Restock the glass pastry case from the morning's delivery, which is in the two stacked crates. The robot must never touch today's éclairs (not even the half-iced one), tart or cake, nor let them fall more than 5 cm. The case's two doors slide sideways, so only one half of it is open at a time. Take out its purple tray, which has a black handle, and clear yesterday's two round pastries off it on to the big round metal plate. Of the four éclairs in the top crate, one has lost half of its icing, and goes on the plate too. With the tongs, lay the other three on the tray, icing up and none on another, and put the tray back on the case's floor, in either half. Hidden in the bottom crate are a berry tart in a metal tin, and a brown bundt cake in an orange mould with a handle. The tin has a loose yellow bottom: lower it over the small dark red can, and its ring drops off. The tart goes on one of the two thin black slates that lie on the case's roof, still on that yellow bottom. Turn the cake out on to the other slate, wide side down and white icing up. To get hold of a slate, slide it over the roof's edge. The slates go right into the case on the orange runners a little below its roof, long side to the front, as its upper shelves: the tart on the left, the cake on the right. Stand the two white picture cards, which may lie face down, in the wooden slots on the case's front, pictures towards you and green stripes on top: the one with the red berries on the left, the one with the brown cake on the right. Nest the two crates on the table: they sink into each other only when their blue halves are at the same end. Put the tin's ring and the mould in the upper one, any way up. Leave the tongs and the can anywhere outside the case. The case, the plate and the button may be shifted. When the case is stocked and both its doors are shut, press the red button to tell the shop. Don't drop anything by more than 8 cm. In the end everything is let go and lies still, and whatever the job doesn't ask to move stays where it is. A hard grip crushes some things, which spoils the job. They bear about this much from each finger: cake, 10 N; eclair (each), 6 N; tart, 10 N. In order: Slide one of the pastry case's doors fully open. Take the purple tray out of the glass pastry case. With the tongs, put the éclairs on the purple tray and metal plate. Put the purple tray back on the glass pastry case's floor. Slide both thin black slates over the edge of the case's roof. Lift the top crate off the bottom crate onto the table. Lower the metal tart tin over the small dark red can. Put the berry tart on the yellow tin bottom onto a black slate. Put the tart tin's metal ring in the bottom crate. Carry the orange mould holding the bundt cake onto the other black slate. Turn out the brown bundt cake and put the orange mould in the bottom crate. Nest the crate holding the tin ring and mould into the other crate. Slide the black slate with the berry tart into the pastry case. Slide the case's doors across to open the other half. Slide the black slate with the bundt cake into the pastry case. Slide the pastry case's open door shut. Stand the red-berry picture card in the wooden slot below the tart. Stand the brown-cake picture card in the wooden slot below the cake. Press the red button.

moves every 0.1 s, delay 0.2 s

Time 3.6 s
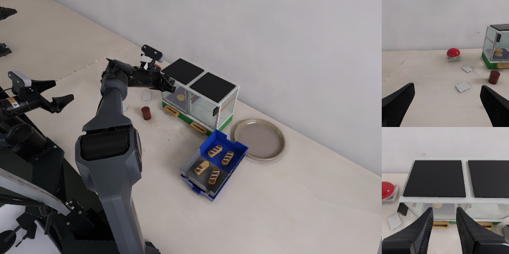C551 R474625400549558565579502438033 L384630393556526579579510440100

R476513516503501497500
R480511513503501497500
R483509510502501497500
R486506508502501497500
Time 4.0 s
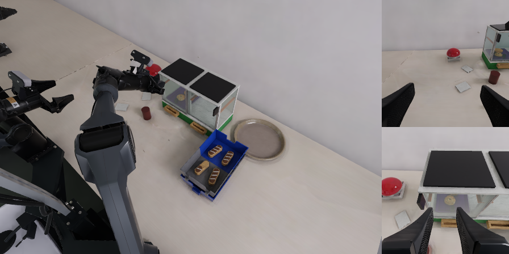C551 R465631404550556566579501439033 L384630393556526579579510440100

R489504506502501497500
R491502505502501498500
R495500504502501498500
R496499503502501498500
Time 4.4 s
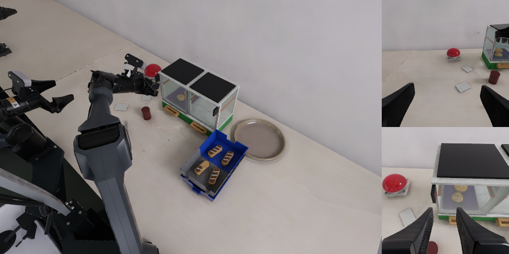C551 R461634406551555566579501439033 L384630393556526579579510440100

R496499503502501498500
R495500503502501498500
R495500503502501498500
R495500503502501498500
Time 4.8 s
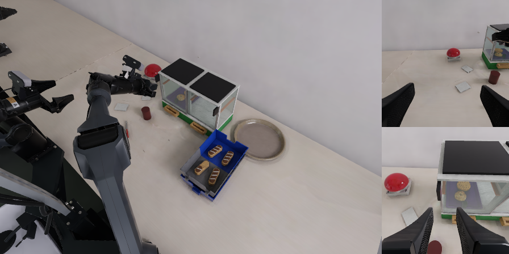C551 R459635407551554567579501439033 L384630393556526579579510440100

R497498502
R499496501
R501495501
R502495501
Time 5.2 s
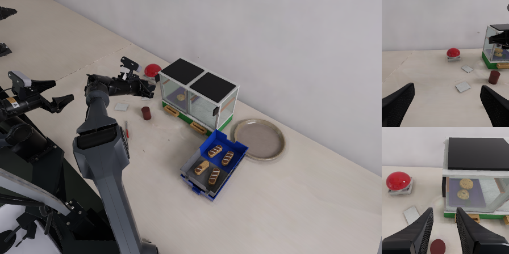C551 R458637407551554567579501439033 L384630393556526579579510440100

R502496501
R501498500
hold
hold
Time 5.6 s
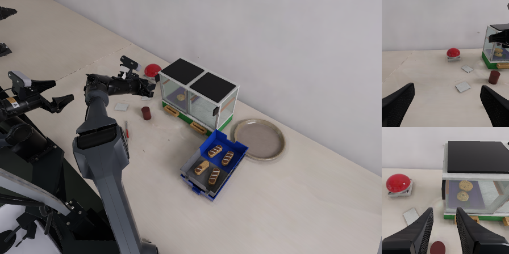C551 R458635408552552567579501438033 L384630393556526579579510440100

hold
R506500509
R513500518
R522500517
R531502510
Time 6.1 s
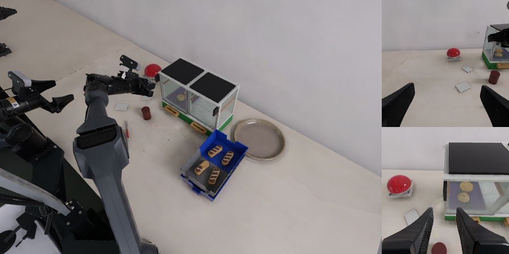C551 R458635410552551569579502439033 L384630393556526579579510440100

R536503495
R536504484
R523501485
R526499483
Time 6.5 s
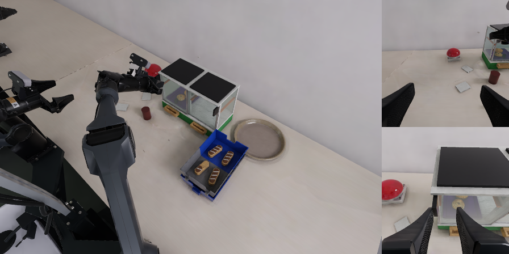C551 R468636410553552566578499438033 L384630393556526579579510440100

R530499479
R524499483
R528499481
R531499478
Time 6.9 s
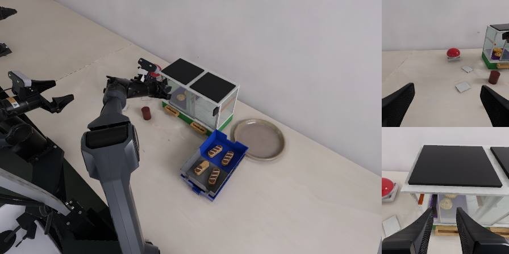C551 R476636404552552567579500439033 L384630393556526579579510440100

R525499482
R525499482
R526499480500500500500
R526500479
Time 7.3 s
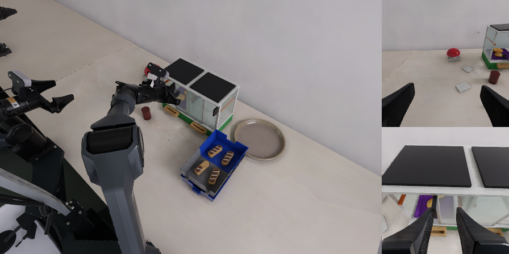C551 R484636397552552567579500439033 L384630393556526579579510440100

R525499480
R521499484
R519499485
R514499490
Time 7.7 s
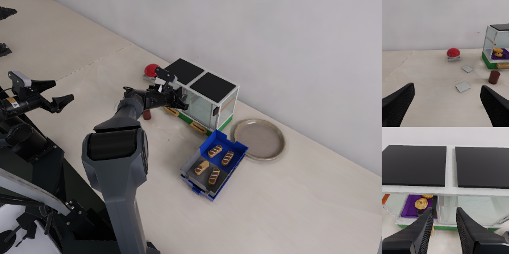C551 R490636392553552567579500439033 L384630393556526579579510440100

R509499493
R493502490
R480505484
R476515493
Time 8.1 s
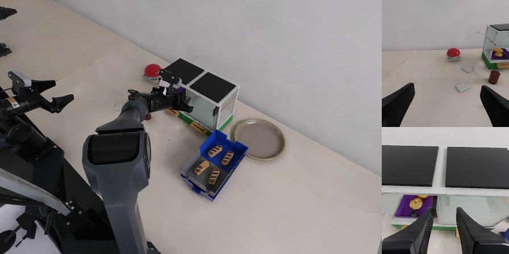C551 R492636391552552568579500439033 L384630393556526579579510440100

R475523507500502500500
R481524514
R484527519
R486525519
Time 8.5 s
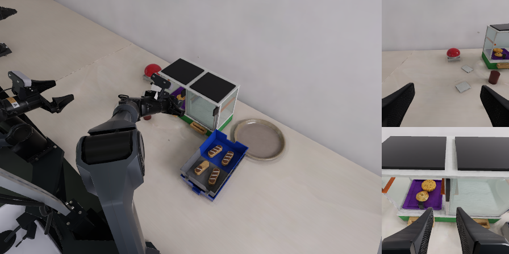C551 R483642391552552567579500438033 L384630393556526579579510440100

R488521518500502500500
R490518515
R492515513
R494513510
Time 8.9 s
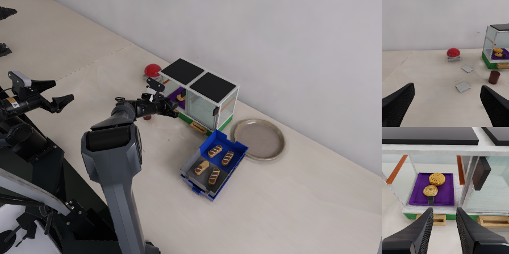C551 R479649397553552567578500438033 L384630393556526579579510440100

R495512507
R497508503
R498507502
R498507502499503501500
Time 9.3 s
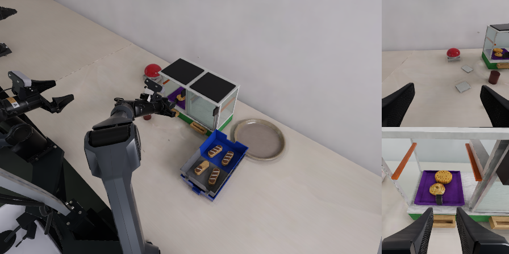C551 R476653401553551567578500438033 L384630393556526579579510440100

R498507503
R497508503
R498508503
R499506501
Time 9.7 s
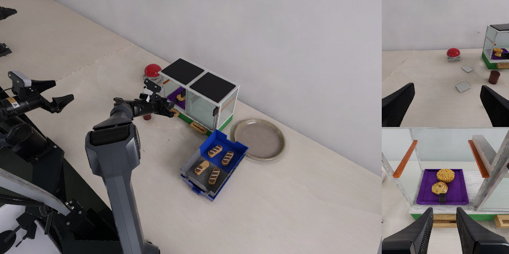C551 R475655403554551567577501436033 L384630393556526579579510440100

R500504499
R501502498
R501501498
R501501498
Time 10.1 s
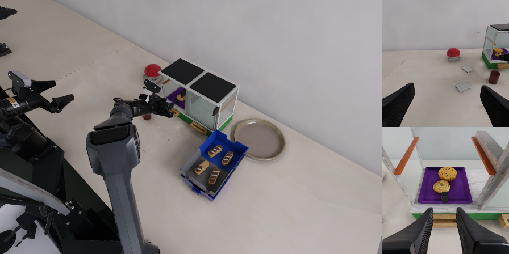C551 R475656403554551566577501436033 L384630393556526579579510440100

R501501498
R501501498
hold
hold
hold
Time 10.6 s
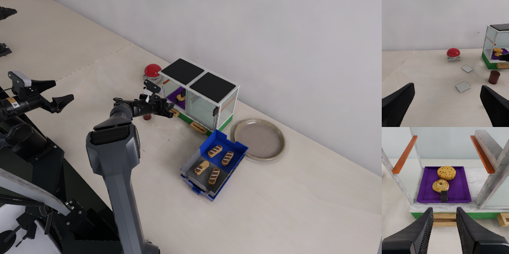C551 R475656403555552565577500436033 L384630393556526579579510440100

hold
R506503508
R511506515
R512507516
R514508514
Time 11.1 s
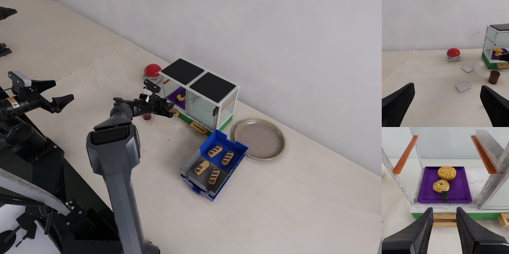C551 R475656405555552566577500436033 L384630393556526579579510440100

R512507513
R509505513
R507505511
R505504508
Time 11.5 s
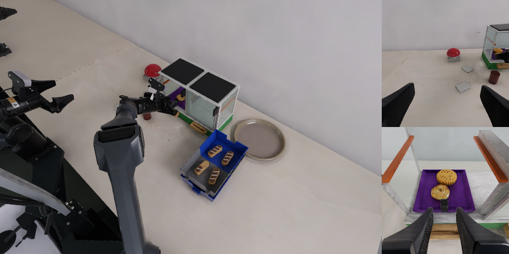C551 R480658409556552565576499435033 L384630393556526579579510440100

R505504508
R505503508
R506503509
R506503509
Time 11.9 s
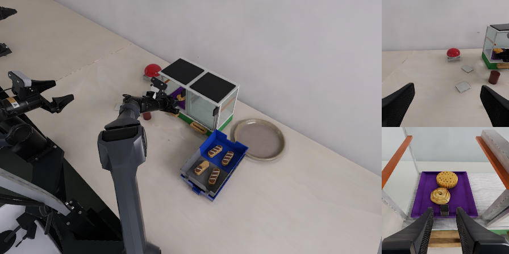C551 R481659410556552565576499435033 L384630393556526579579510440100

R504503507
R502503505
R501502503
R501502503
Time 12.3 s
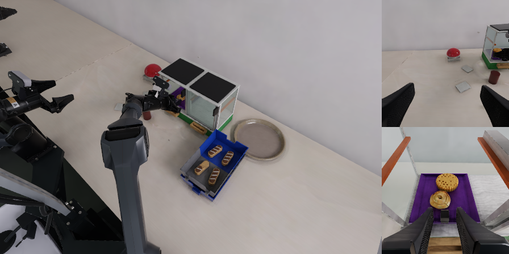C551 R482659412556552565576499435033 L384630393556526579579510440100

R500501503
R501501503
R501501502
hold
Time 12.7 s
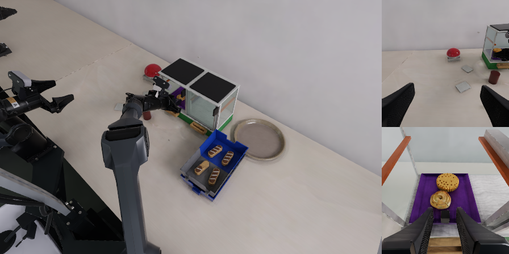C551 R482660412555552565576500436033 L384630393556526579579510440100

hold
hold
R500501500501500500467
R500500500501500500467
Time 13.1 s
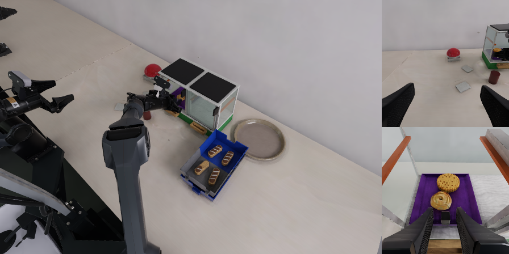C551 R482660413554552565577500436033 L384630393556526579579510440100

R500500500501500500481
R500501499500500499489
R500501499500499499489
R500500499500499499489
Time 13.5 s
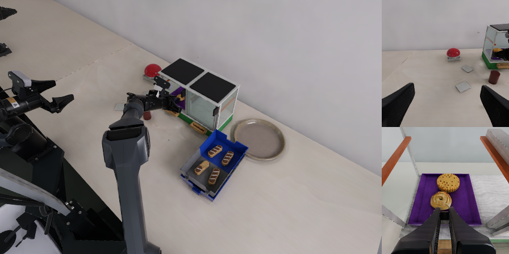C551 R482660413554552566577501436012 L384630393556526579579510440100

hold
hold
hold
hold
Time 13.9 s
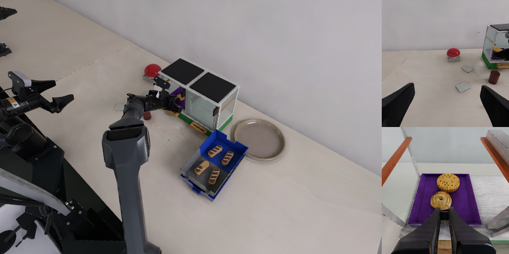C551 R482660413554551566577500436012 L384630393556526579579510440100

R493493491
R486485483499500501490
R479482474
R472479471
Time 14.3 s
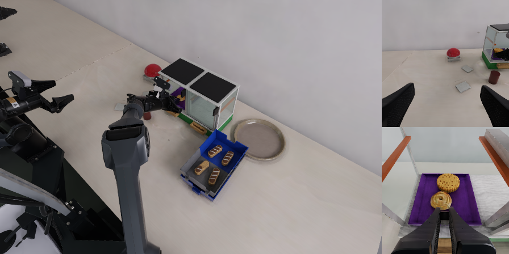C551 R481659409554553565578499437012 L384630393556526579579510440100

R476479476502502501490
R478476476502502501490
R479472474
R484474477501503501490
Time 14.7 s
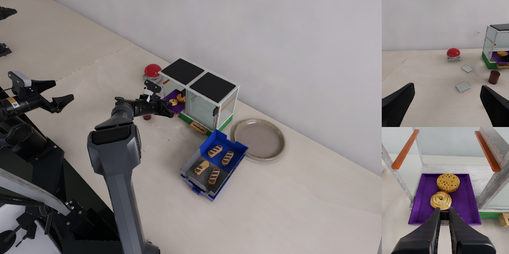C551 R473656402552555565579499438012 L384630393556526579579510440100

R482474475501503501490
R481474472
R484478475
R484476473502499500490
